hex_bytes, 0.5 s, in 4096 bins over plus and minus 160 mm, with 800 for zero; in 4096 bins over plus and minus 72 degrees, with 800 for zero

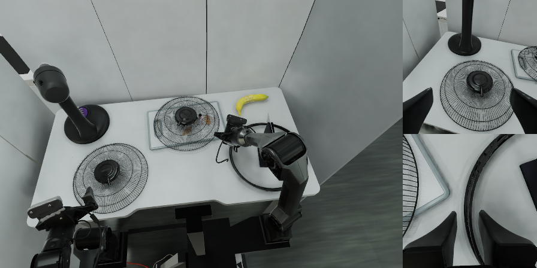R 118 880 516, 13 90 42, 95 1 -32, 26. L -405 686 209, -27 49 83, 94 -7 34, 100. Camera 940, -2 85 53, 100 2 0

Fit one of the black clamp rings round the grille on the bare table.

78580A8E9800800800BD2800800800800800800000
